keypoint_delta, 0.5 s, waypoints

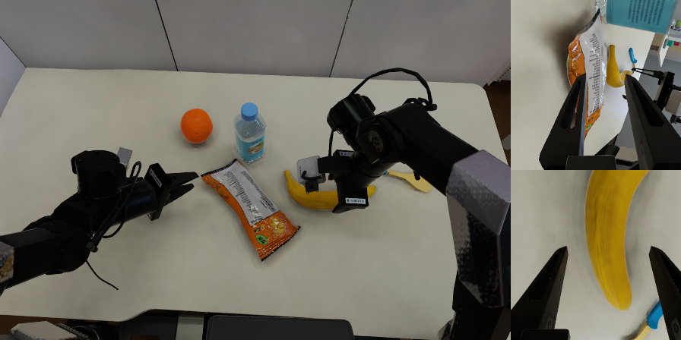R 158 611 240, -18 98 0, -1 -1 100, 68. L -126 574 248, 69 50 52, 41 -86 30, 33. Camera 665, 0 90 43, 100 0 0

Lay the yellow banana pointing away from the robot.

R493532501501499502501501493 L500500500502497501498504498
